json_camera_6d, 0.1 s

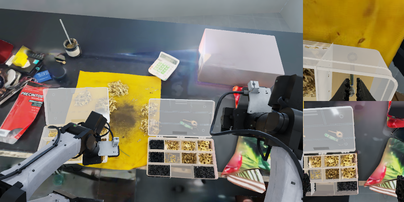R 253 60 533, 3 4 100, 99 12 -4, 94. L -219 219 748, -2 49 87, 15 87 -48, 11. Camera 800, 2 -49 -87
{"right": {"position": [0.253, 0.060, 0.533], "rotation": [0.117, -0.992, 0.040, 0.993, 0.116, -0.035], "gripper": 0.094}, "left": {"position": [-0.219, 0.219, 0.748], "rotation": [0.989, -0.117, 0.093, 0.148, 0.865, -0.479], "gripper": 0.011}}

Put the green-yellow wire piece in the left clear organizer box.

{"right": {"position": [0.253, 0.060, 0.532], "rotation": [0.117, -0.992, 0.041, 0.993, 0.115, -0.035], "gripper": 0.094}, "left": {"position": [-0.218, 0.210, 0.731], "rotation": [0.989, -0.118, 0.094, 0.149, 0.862, -0.485], "gripper": 0.010}}
